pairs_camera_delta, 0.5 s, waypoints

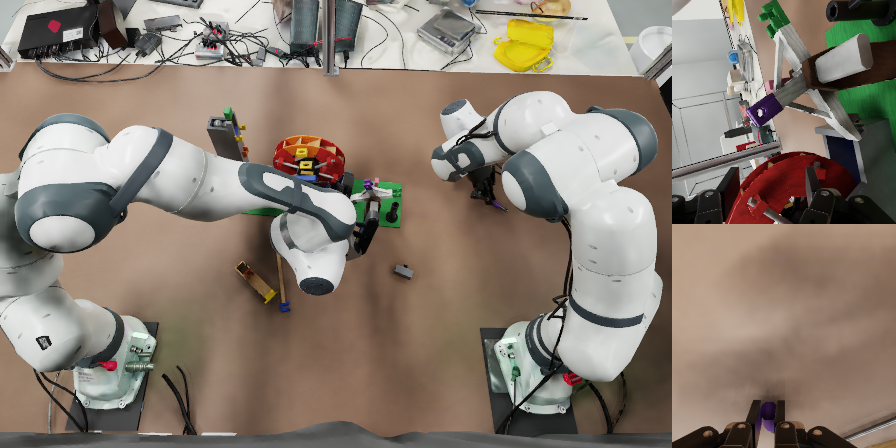R 470 -76 1245, 49 63 60, 51 -77 39, 14. L 26 -101 1061, 18 -64 75, -26 70 67, 59. Camera 1092, 2 -44 -90

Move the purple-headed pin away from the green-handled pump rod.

R: rotation rx=+0.0 ry=+0.2 rz=+0.1 grip=+26 | L: position x=+1 y=+1 z=+0 rotation rx=-0.2 ry=+0.2 rz=-0.3 grip=-1
